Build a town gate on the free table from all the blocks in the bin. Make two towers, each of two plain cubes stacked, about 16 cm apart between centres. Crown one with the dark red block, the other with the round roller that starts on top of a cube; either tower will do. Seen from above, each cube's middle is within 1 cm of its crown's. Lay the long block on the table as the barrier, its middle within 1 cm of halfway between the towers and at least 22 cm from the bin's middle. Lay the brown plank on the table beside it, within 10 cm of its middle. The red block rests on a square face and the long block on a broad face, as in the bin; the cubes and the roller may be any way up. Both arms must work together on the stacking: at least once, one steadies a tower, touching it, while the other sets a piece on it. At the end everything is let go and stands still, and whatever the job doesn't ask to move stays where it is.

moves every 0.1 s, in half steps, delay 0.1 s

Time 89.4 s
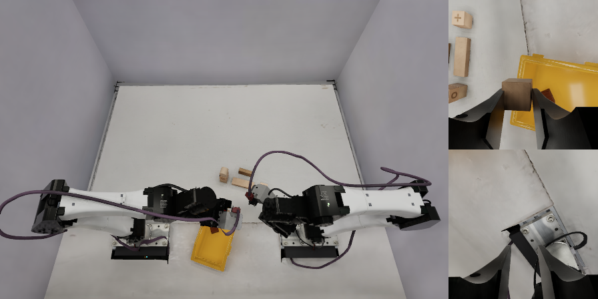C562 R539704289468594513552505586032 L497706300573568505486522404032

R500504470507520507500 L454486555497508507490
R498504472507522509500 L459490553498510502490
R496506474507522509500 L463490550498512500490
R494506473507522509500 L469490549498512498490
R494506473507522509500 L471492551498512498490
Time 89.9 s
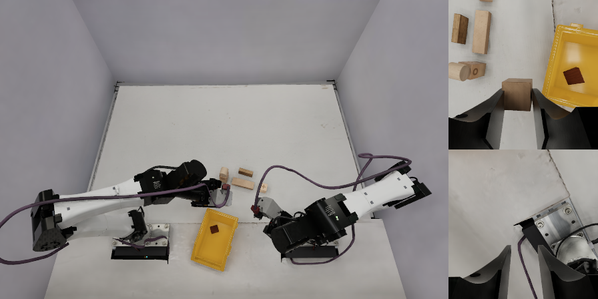C562 R541705279465593514552507585032 L488706315570571506488520403032

R491508469507520509500 L482494553498514498490
R489508465510520511500 L490496554496514499490
R482510458508522513500 L502500556496514499490
R474512449508522515500 L513498557497512496490
R452516452506526515500 L528498554497512494490
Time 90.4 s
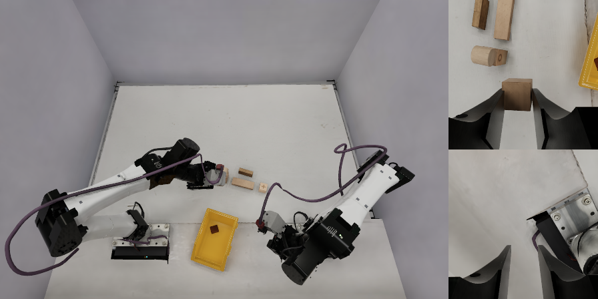C562 R542707270463591516554507584032 L485708330569572506488519402032

R430518454504528516500 L540498553497510494490
R407514475500526512500 L558494548499508492490
R396508493496520511500 L569492544501508492490
R389500513493514509500 L578490535501506492490
R392492520493504505500 L585490528501504492490
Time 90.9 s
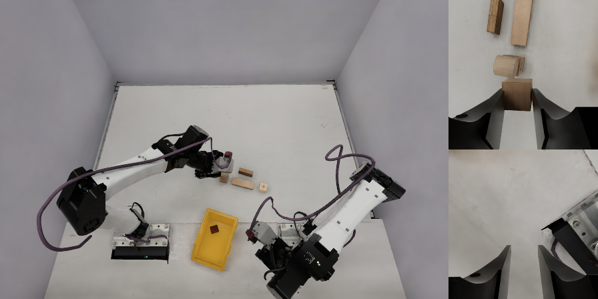C562 R533714266468591526566502575032 L491712341568573502486515402032

R396492524494496501500 L591490513501502492490
R397492528493494497500 L591490503499500492490
R400492531493492497500 L590490497499496494490
R398492535493490497500 L588488495499494494490
R399492539495490497500 L587488489499492496490
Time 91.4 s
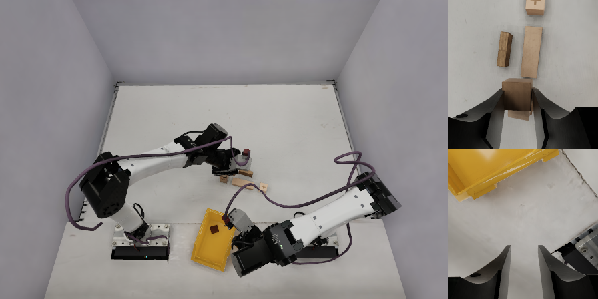C562 R518715274474593525570501571032 L506714343569572499483515403032

R399494543495490497500 L586488483499492496490
R402498545495492497500 L586490479497492496490
R404502547495492497500 L584492477497492496490
R408514546495494497500 L582496478497490496490
R410522546496494499500 L580500480499490496490
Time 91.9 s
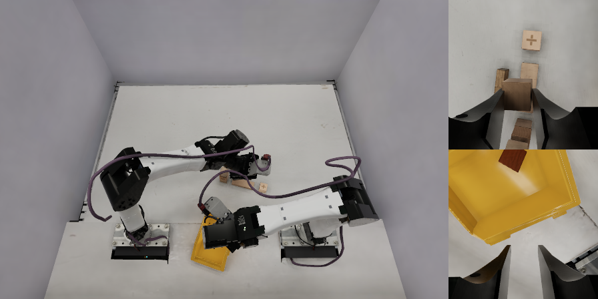C562 R503717283481596522570498571032 L522716339569572499483514402032

R432518532498494500500 L559494487499492496490
R443524525499494504500 L551498490499492496490
R450526518499496506500 L544498494499492496490
R450530518499498506500 L545500491501492496490
R456528517 L541500488501494496490
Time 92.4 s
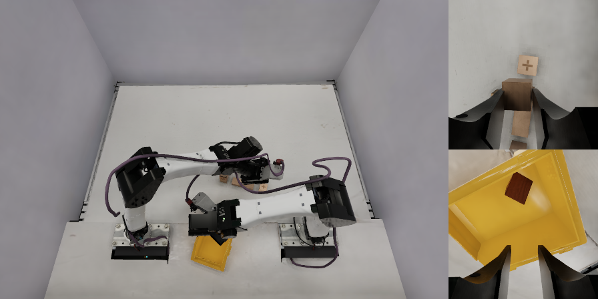C562 R495723288485597519569497572032 L531720336569573500485513402032

R464526516 L533500489501496496490
R469520511501498508500 L526496496501496494490
R473520510501498508500 L522496501501496494490
R481526509 L522496499501496494490
R487532510 L518500497499496496490
